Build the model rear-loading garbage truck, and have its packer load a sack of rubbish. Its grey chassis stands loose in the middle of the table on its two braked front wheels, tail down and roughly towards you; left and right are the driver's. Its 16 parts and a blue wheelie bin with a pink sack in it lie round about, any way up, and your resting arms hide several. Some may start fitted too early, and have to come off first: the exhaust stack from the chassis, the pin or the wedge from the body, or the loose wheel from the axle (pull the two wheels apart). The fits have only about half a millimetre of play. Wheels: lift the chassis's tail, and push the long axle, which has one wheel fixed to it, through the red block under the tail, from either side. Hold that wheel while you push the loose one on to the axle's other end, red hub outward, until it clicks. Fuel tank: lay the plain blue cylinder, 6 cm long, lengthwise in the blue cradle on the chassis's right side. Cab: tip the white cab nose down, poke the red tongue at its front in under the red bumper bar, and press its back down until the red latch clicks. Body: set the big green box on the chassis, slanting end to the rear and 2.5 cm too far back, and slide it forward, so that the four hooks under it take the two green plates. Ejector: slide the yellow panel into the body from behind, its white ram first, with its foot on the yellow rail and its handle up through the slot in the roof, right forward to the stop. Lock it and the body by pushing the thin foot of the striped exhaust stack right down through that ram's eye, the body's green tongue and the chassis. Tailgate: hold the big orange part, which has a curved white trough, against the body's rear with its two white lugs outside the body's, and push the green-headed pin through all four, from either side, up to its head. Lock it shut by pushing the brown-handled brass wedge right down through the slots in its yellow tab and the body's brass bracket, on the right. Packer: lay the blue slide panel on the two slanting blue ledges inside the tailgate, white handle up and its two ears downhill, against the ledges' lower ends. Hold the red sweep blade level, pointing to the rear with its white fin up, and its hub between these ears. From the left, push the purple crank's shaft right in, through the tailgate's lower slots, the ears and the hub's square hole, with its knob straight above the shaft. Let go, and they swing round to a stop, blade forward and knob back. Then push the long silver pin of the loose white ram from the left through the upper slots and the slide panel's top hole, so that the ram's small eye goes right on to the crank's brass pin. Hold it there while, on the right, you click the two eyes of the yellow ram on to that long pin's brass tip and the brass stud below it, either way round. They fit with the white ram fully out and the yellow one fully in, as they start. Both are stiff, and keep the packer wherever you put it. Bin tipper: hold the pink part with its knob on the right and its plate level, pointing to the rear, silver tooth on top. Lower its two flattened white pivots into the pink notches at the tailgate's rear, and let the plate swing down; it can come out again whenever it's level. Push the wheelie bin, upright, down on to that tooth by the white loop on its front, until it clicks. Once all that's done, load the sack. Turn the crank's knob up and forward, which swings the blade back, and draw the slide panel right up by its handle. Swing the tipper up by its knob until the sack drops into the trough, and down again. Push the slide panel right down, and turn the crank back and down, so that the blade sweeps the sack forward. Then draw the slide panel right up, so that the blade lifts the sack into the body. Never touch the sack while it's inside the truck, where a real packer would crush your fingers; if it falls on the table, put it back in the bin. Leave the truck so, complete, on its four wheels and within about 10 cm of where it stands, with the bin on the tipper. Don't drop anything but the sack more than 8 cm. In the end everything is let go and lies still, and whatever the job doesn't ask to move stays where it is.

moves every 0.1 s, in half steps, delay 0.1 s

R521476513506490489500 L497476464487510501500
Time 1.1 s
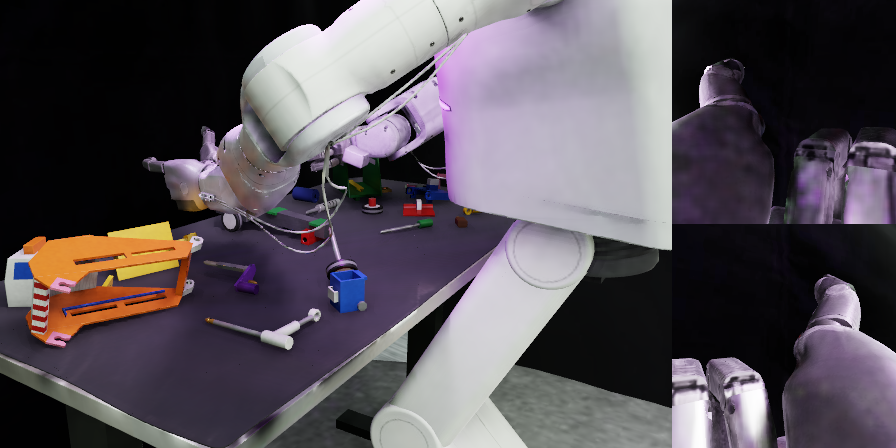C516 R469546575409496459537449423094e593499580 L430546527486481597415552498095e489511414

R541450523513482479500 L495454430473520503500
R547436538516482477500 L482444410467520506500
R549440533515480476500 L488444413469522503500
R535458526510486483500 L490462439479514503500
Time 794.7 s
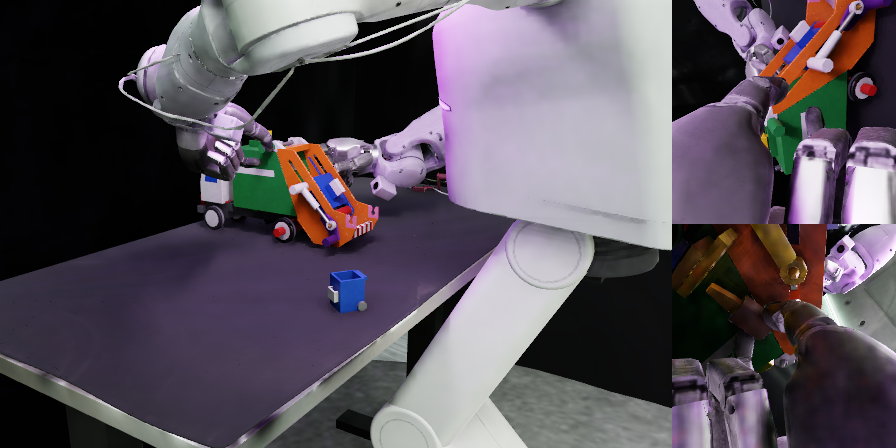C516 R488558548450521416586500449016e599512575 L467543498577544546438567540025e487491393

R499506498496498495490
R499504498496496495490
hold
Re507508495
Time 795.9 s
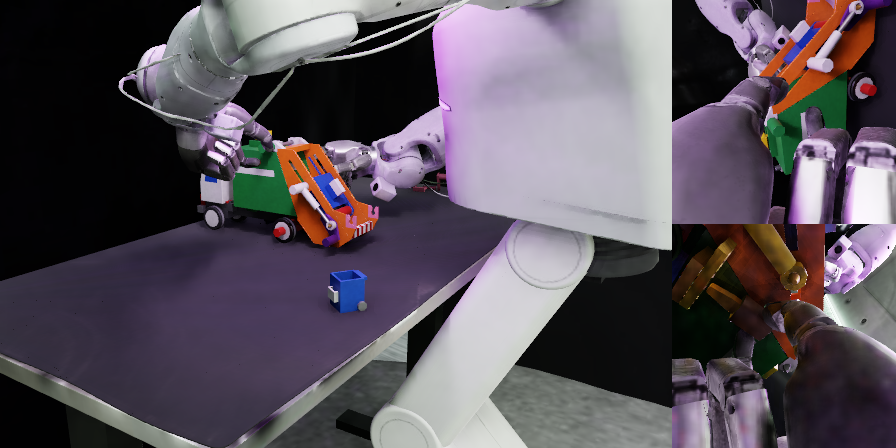C516 R488559547452521415587497451016e599514574 L467543498577544546438567540025e487491393

hold
hold
hold
R500504500
R500506500
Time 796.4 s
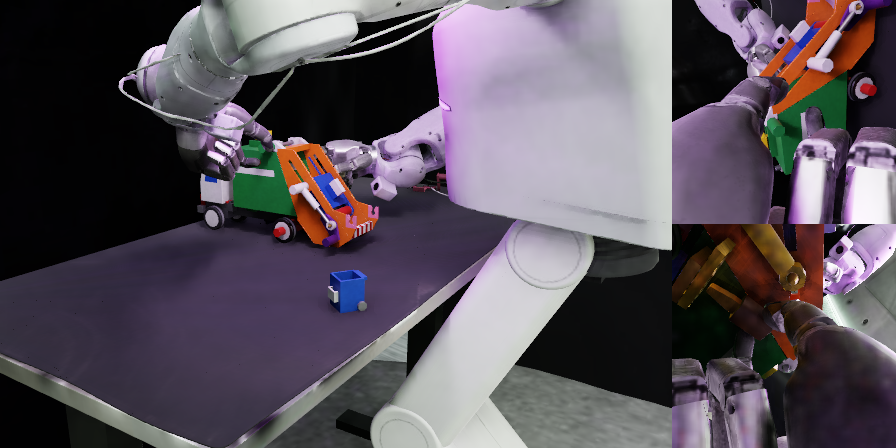C516 R488559547452521415587497450016e600514574 L467543498577544546438567540025e487491393

R500506500
R500506500
R499506498
R500500500
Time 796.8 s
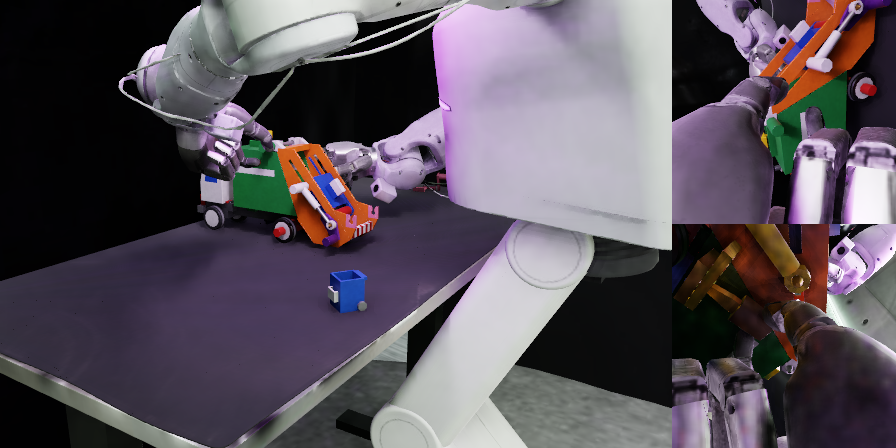C516 R488560547452521415587497450016e599514574 L467543498577544546438567540025e487491393

R500500500
hold
hold
hold
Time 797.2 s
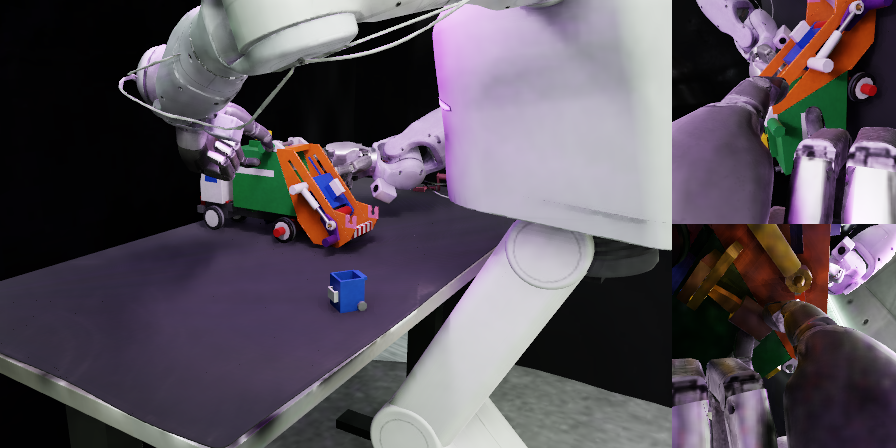C516 R488560547452521415586497450016e599514574 L467543498577544546438567540025e487491393

R500498500
R500494500
R500494500
R500496500
hold
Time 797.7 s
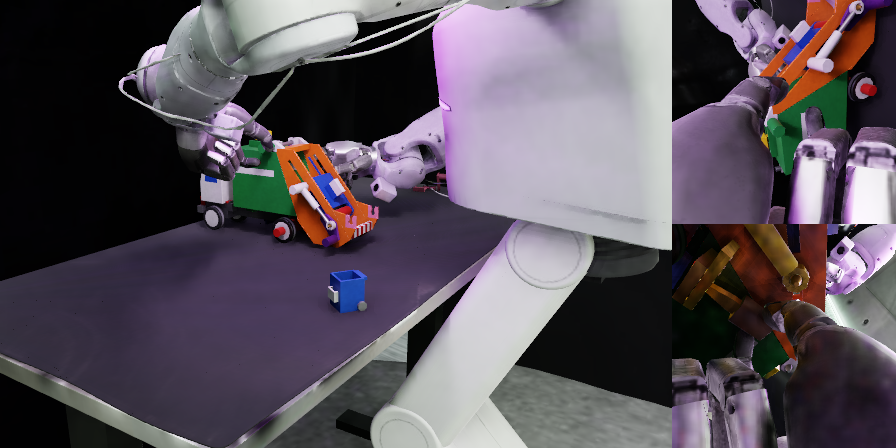C516 R488559547452521415587497450016e599514574 L467543498577544546438567540025e487491393

hold
hold
R503498501
hold
hold
